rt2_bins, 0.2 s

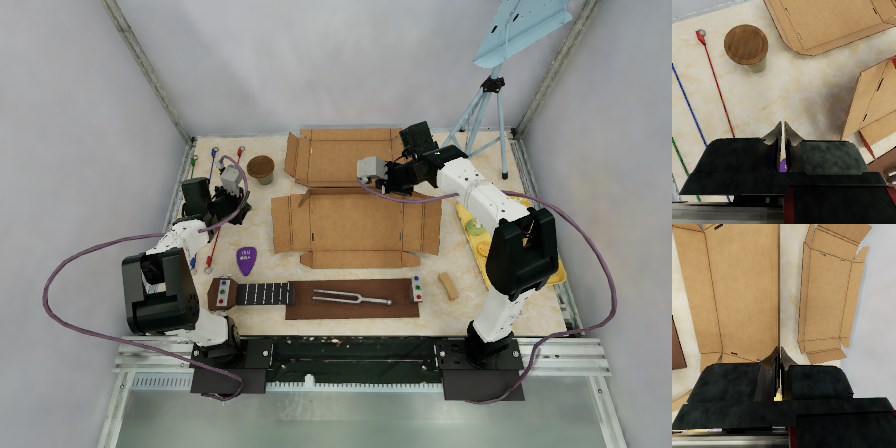R 397 -96 167, 28 58 -77, 94 -1 33, 3. L 385 296 106, 74 -40 -55, -42 -90 9, 4. Camera -162 0 960, 50 4 -87, 1 -100 -4

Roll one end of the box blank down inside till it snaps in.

0 130 128 144 128 121 129 255 131 126 127 122 116 122 243
